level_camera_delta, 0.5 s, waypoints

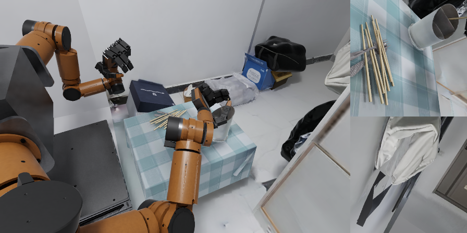R 238 522 654, 95 -25 16, 23 24 -94, 9, tips -97 -83 139, -80 -91 137, -54 -103 134, -37 -90 43, -19 -109 35. L -245 488 812, 60 50 -62, 64 -77 0, 31, tips -96 79 144, -91 108 146, -67 125 146, -37 90 43, -19 109 35. Camera 794, 0 70 72, 100 0 0

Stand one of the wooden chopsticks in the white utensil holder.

R513560501501506510499t500500500i500500500m500500500r500500500l500500500 L500500500500500500499t501500500i500500500m500500500r500500499l500500500
